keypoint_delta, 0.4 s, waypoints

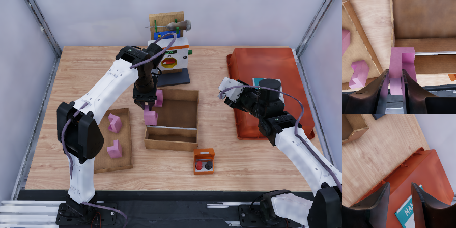R 217 745 532, -44 41 80, 48 -64 60, 31. L -93 786 503, 4 98 20, 99 -2 -10, 18. Camera 947, -1 86 51, 100 1 0

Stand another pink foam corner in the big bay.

R500500500498503497502498502 L518501508479500504514499500
